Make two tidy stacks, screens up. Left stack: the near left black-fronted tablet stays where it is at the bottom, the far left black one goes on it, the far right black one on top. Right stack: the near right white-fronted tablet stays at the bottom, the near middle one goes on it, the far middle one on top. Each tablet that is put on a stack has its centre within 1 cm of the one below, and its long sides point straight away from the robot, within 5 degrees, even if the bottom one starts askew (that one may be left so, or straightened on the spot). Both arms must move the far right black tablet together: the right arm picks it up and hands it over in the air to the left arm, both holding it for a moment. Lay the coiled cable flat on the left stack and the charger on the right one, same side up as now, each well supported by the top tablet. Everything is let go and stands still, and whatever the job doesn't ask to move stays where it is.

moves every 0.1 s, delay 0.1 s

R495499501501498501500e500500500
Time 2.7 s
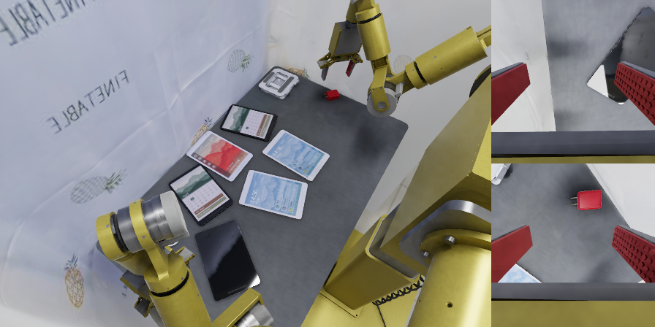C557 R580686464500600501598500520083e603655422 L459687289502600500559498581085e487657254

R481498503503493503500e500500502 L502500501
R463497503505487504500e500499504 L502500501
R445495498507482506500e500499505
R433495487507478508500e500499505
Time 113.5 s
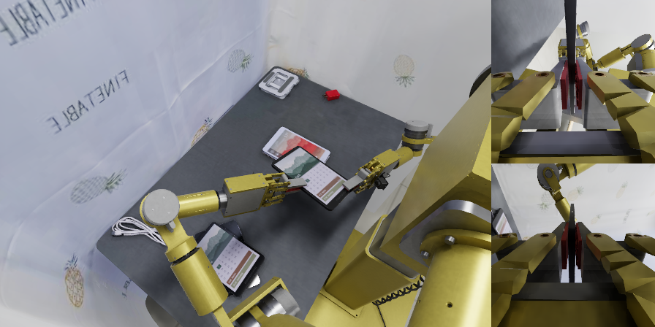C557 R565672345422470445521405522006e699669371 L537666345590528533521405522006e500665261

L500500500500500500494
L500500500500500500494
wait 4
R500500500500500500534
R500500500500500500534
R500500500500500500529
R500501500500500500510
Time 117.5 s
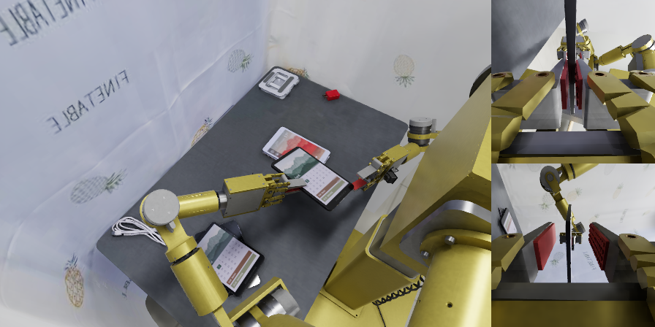C557 R574674352423469445522405522038e707668381 L536666345590528533522405522007e500665261

hold
hold
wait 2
L495504497498500502494e498498502
L479512491494500508494e492492506
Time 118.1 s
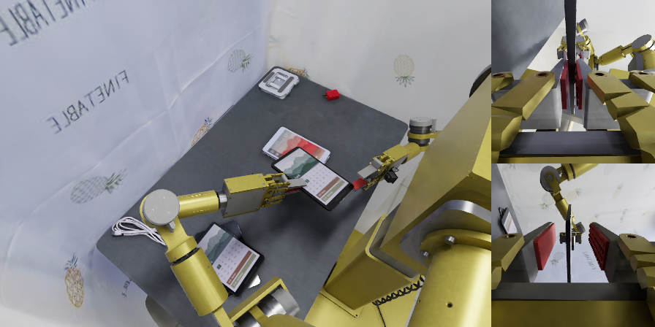C557 R574675352423469445522405522038e707668381 L536667345590529532522405523007e499665261

L459519483488500515494e485483511
L441519474483498520494e479476516
L428514465480496523494e477471517
L424504458478494522494e477467518
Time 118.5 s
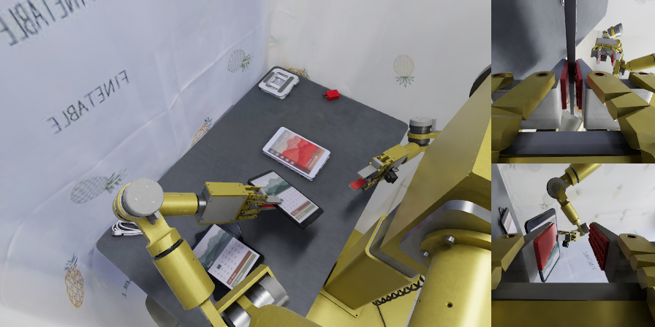C557 R574675352423469445522405522038e707668381 L517675335579556524543420543007e494658265

L428493455477492519494e479466517
L440485456479491515494e482469514
L456482464484492511494e487475510
L475486478491494507494e492485506
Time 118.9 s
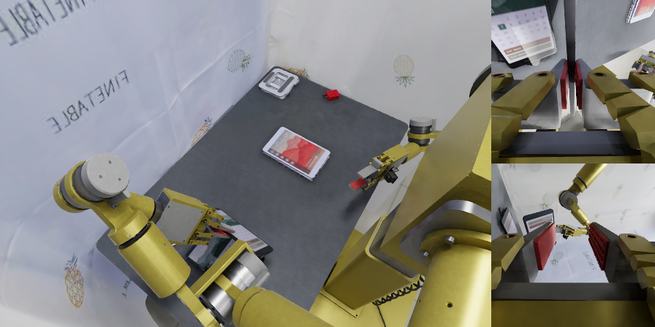C557 R574675352423469445522405522038e707668381 L489672315560580509554452569007e486646272

L491494492497498503494e498494502
L498499499
hold
hold
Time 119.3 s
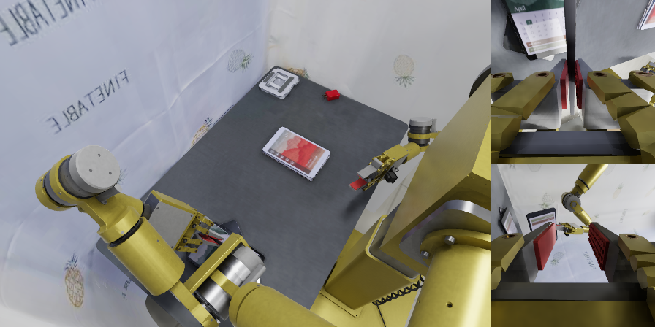C557 R574675352423469445522405522038e705669382 L485670311556582506553458574007e484642273

hold
R494501493505499503500e492506503
R479505474517495512500e472519511
R465507455530491522500e448532521
R460508450537489528500e436532526
R464508456534490528500e438525526
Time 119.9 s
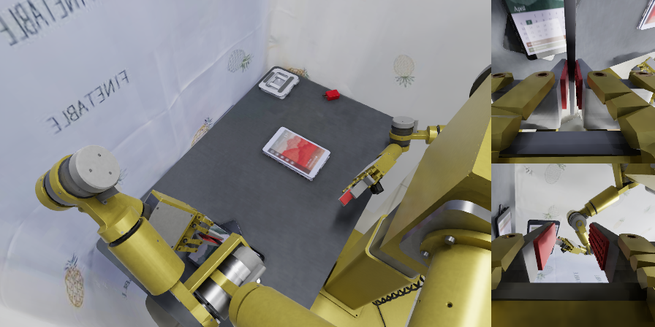C557 R565678338435474428543410494038e693676387 L485670311556582506553458574007e484642273

R476505472523493520500e457514518
R491501489509497508500e482505507
R498500498
hold
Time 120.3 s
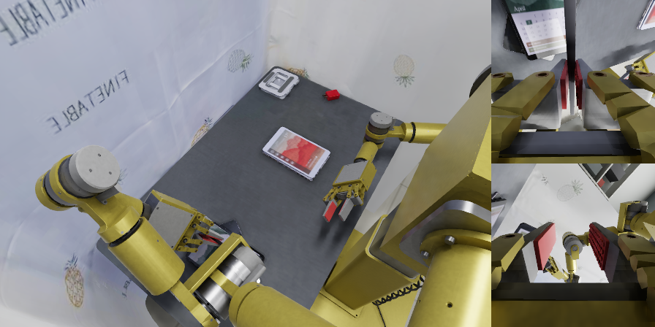C557 R557680329446482418563426475038e678682393 L485670311556582506553458574007e484642273

hold
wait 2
R498501498502499502500e496501502
R492505492508498506500e485503506
R485510484515496513500e472505510
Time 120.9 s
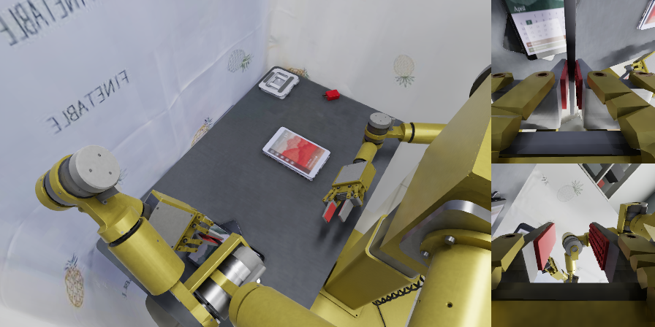C557 R556681328447483417565429474038e675682394 L485670311556582506553458574007e484642273

R479515477522493520500e457505515
R474520475528490525500e445503519
R469525476533488531500e437498522
R464528481537486535500e431492524
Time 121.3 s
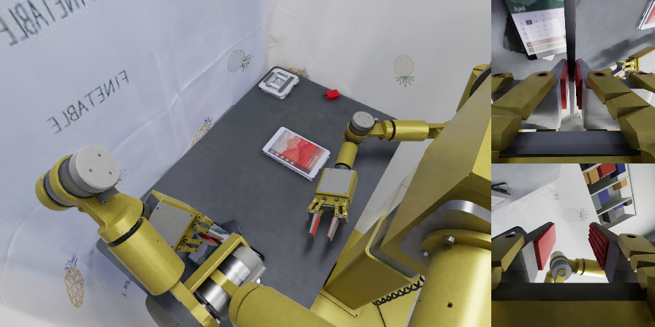C557 R547689318461500408586466463038e657683400 L485670311556582506553458574007e484642273

R461530489539484538500e428484524
R456531500541481540500e427476524
R451529512542480540500e430469522
R447522522542480539500e436464519
